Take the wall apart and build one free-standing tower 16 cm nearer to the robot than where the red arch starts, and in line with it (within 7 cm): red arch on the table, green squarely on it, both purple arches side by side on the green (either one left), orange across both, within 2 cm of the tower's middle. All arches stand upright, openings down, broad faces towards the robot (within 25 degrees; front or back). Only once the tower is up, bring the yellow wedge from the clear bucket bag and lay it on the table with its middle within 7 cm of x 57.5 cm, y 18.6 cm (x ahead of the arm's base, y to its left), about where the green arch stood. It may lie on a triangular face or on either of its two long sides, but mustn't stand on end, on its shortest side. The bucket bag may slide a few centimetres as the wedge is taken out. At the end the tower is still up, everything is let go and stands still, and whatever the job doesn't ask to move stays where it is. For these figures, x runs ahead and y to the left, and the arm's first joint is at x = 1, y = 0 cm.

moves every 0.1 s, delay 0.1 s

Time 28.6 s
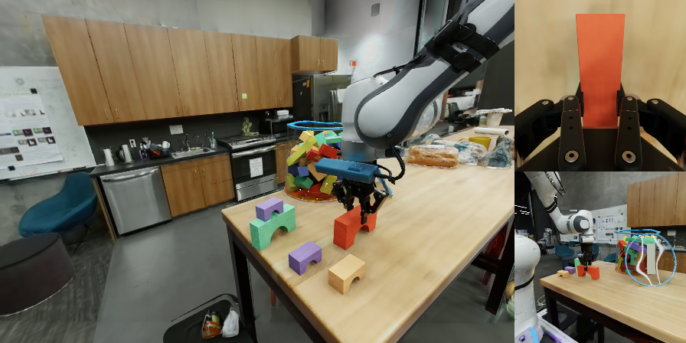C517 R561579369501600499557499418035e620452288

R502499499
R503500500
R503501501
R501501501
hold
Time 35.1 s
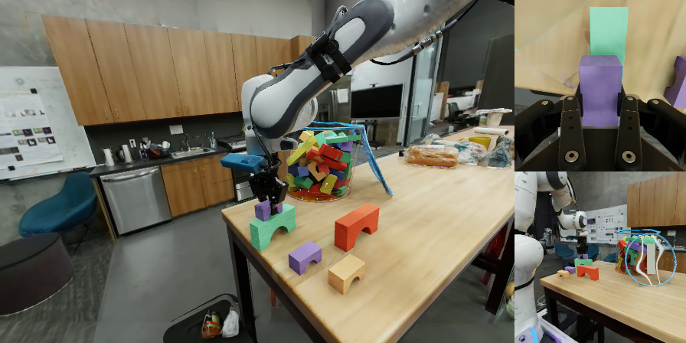C517 R502571377501600499566498424036e594463316

R514485506
R522486509
R530489510
R534493510499500500490
R529499506
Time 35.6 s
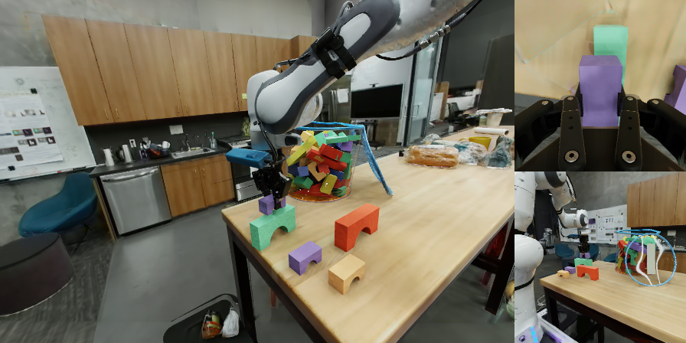C517 R506569381501600501564500423036e596462315

R521503502
R512507498
R506509496498498502490
R503506495498498502490
R502502497499498502490
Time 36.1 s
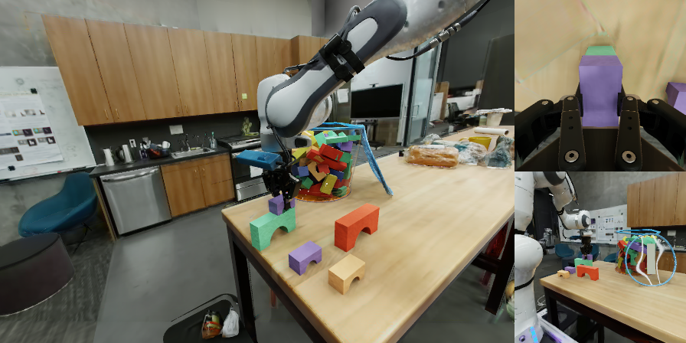C517 R512571383502600501563500423036e598461314

R502501497498498502528
R502501497498498502528
R502501497498498502528
R502500497498498502519
R499490496499498501510
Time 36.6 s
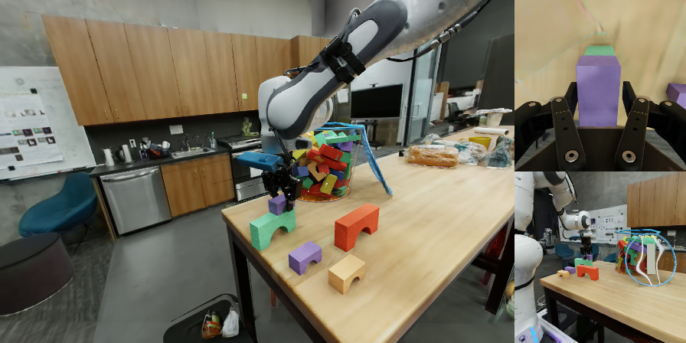C517 R512572383501600501564500423058e598461314

R495479494
R481478484
R468480473
R462493468
R460506467498502498500
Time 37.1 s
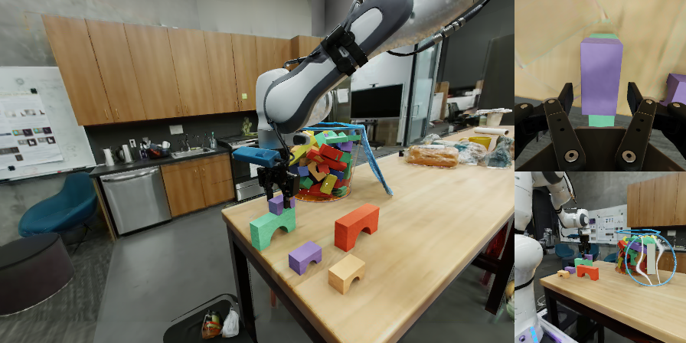C517 R506568378498600502566503425064e598460312

R472509478498502498500
R483508491498503497500
R490505501499503498500
R493501505499503498500
R494500504499502498500
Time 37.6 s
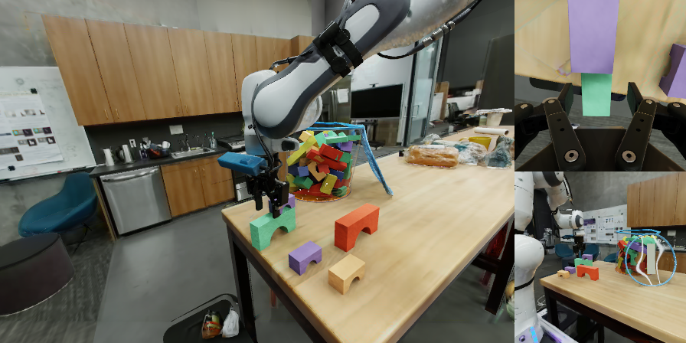C517 R501570372498600500566501425064e596461312

R495499504500502498500
R496500503499502498500
R498500502
hold
hold
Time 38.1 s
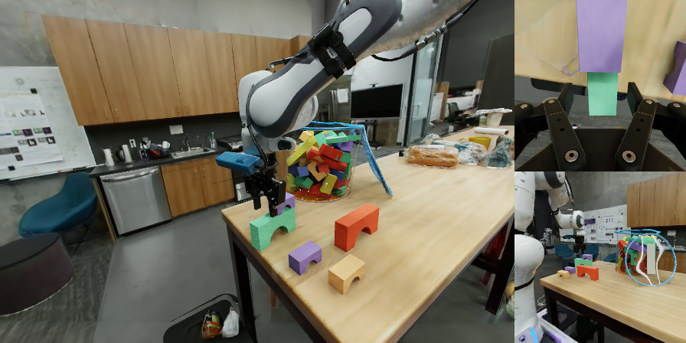C517 R499570373499600500565500424064e595462313

hold
R501500498
R501500498
hold
hold
